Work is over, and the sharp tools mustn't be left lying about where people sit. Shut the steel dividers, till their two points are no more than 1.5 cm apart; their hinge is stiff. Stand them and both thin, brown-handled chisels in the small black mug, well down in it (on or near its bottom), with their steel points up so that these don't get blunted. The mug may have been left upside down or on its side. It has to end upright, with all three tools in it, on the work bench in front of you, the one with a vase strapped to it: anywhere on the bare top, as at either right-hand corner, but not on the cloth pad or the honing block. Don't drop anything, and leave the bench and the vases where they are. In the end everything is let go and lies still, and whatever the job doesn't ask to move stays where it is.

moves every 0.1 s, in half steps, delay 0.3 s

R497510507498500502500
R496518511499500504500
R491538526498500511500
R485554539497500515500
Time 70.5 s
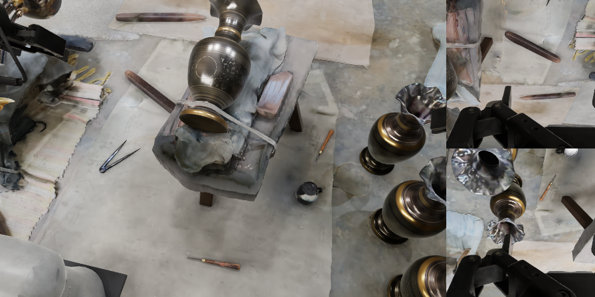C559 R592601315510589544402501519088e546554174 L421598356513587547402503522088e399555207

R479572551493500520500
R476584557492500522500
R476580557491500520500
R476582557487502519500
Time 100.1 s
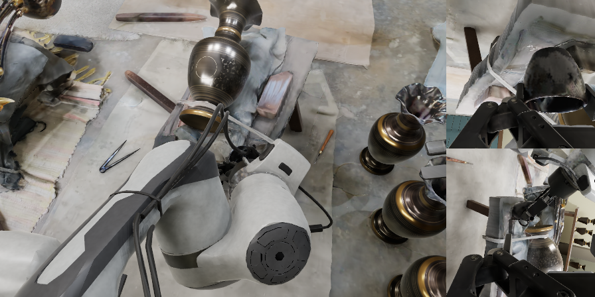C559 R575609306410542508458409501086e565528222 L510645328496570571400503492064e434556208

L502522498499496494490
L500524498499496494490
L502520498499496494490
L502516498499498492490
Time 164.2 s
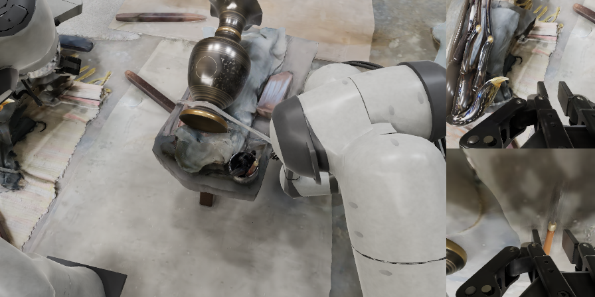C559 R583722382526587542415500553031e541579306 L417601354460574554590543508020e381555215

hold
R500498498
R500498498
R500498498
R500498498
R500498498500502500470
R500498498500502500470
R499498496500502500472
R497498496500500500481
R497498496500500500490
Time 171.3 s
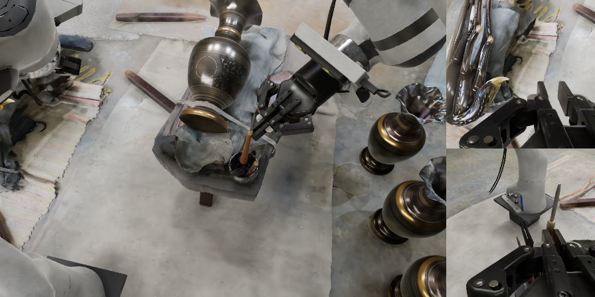C559 R513619327423539450446502584008e563532259 L417601354460574554590543508020e381555215

R505500503
hold
hold
hold
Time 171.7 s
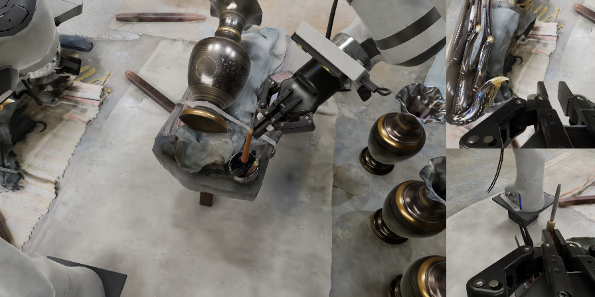C559 R513619327423540451447503585008e563532259 L417601354460574554590543508020e381555215

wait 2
R500506502
R503512504
R507526507500498502493
R512540512
R517554515501498504493
R519562517501498506493
R517550513503496506493
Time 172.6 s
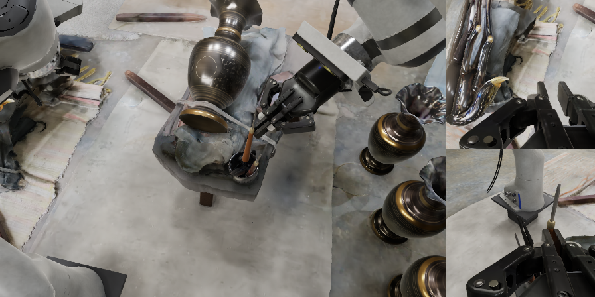C559 R514621328422540451448503585008e563532260 L417601354460574554590543508020e381555215

R514548512503496504493
R514542512503494504493
R512534512504494501493
R510532510504494501493
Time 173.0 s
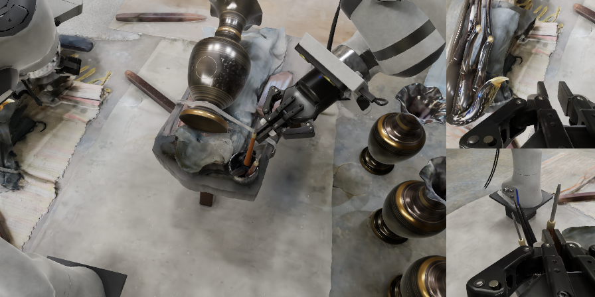C559 R515628329421538452449503586008e565534265 L417601354460574554590543507020e381555215

R510530510504494501493
R510528508504494501493
R509528506504494499493
R507530507504494499493
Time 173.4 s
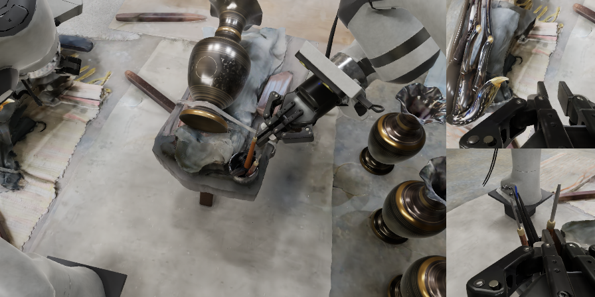C559 R516631330420537452450503586008e565535267 L417601354460574554590543507020e381555215

R507526505504494499493
R507524503504492499493
R507524503504492499493
R507520503504492499493
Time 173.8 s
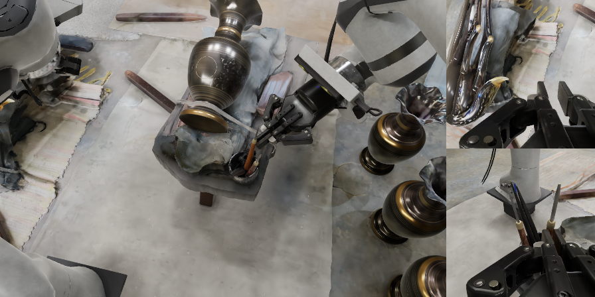C559 R516634330420537453450503586008e565536268 L417601354460574554590543507020e381555215

R507518503504492499493
R507516503504492499493
R507516503504492499493
R507516503504492499493
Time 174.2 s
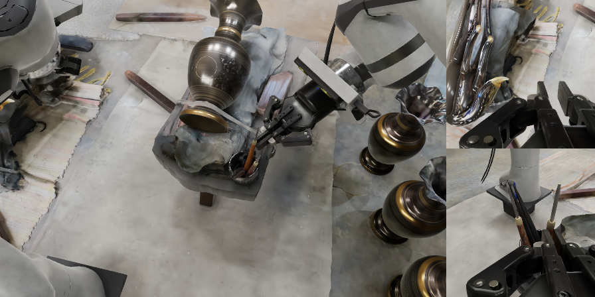C559 R516634330420537453450503586008e566536269 L417601354460574554590543507020e381555215

R504514501504494499493
R502510502
R500506502
hold
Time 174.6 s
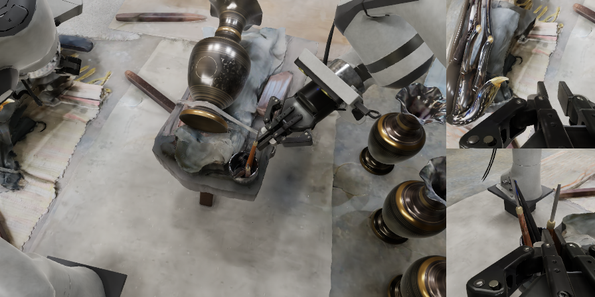C559 R517636330421537451448502586008e566536270 L417601354460574554590543507020e381555215

hold
hold
hold
hold
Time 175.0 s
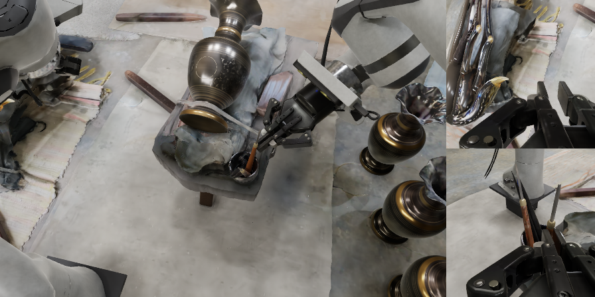C559 R517637330422538450447501585008e566537271 L417601354460574554590543507020e381555215

R500498502500500500519
R500498502500500500519
R500498502500500500519
R500498498498500500510
R499500494
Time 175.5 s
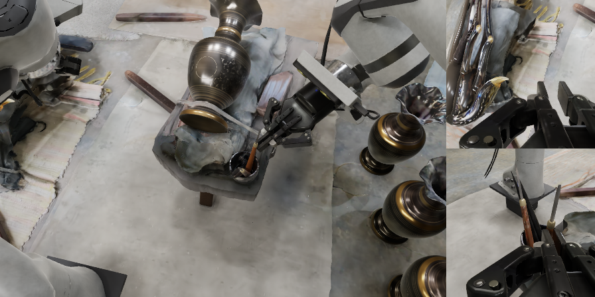C559 R517637331422538451447501585016e566537271 L417601354460574554590543507020e381555215

R499500494
R499500494
R499498494
R499498496
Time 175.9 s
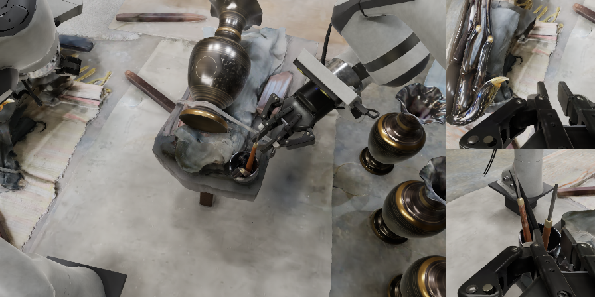C559 R517637331422538451447501585027e566537271 L417601354460574554590543507020e381555215

R499498496
R499496496
R499496496
R499496496
R499496496
R504492499
R509490502
R520480511
R532470519
R546454530
R556442539
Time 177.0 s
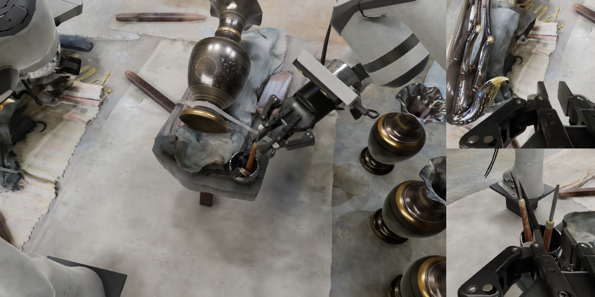C559 R517636331422538450447501585027e566537271 L417601354460574554590543507020e381555215

R563428543
R567420545
R565418545
R563422543
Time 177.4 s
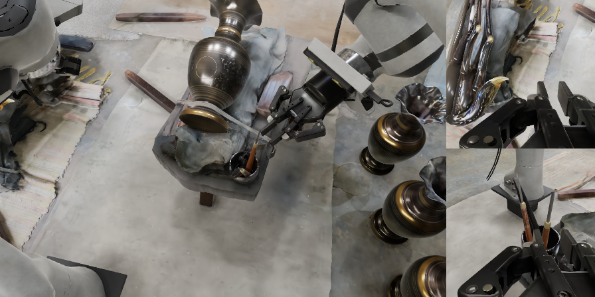C559 R523629334422537450447501585027e568537271 L417601354460574554590543507020e381555215

R552438537
R540454529
R526474522
R515490516
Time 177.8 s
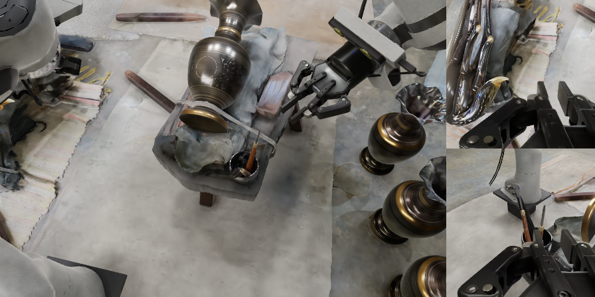C559 R532618340421538451447501585027e569537270 L417601354460574554590543507020e381555215

R510498510
R508502509
R508502509
R508500509
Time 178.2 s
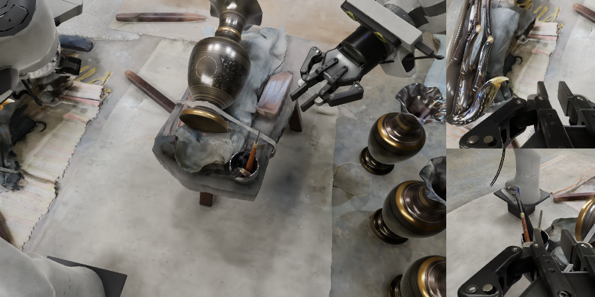C559 R534614341422538451447501585027e570537271 L417601354460574554590543507020e381555215

R508498509
R505498505
R503500504
hold
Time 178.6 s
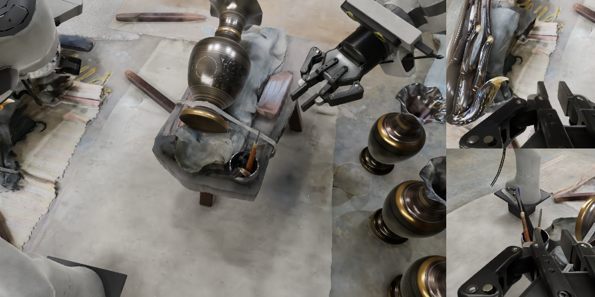C559 R535614342422538451447501585027e571538271 L417601354460574554590543507020e381555215

hold
hold
hold
hold
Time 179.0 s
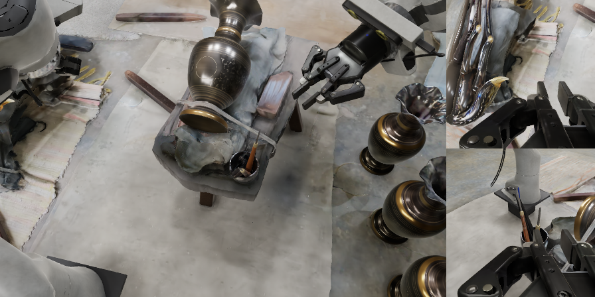C559 R535615342422538450447501585027e571538272 L417601354460574554590543507020e381555215

hold
hold
hold
hold
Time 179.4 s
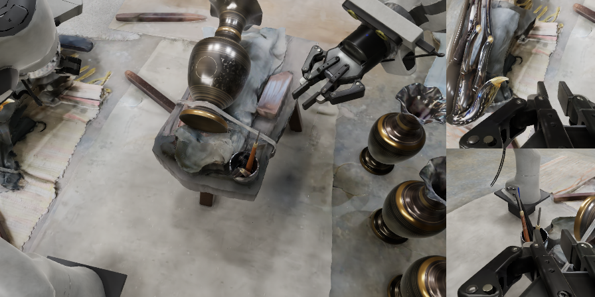C559 R535615342422538450447501585027e571538272 L417601354460574554590543507020e381555215

hold
hold
hold
hold
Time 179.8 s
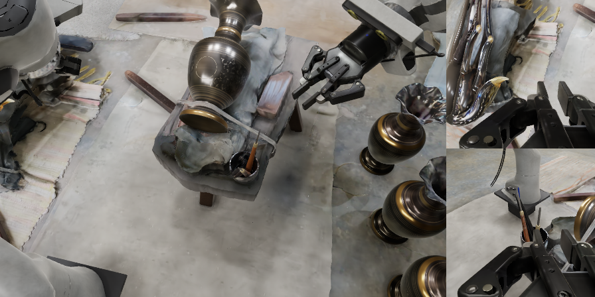C559 R535615342422538450447501585027e571538272 L417601354460574554590543507020e381555215

hold
hold
hold
hold
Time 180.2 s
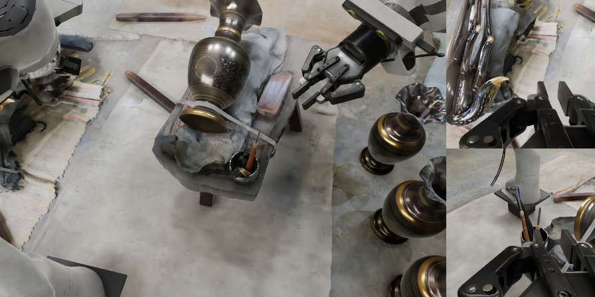C559 R535615342422538450447501585027e571538272 L417601354460574554590543507020e381555215

done
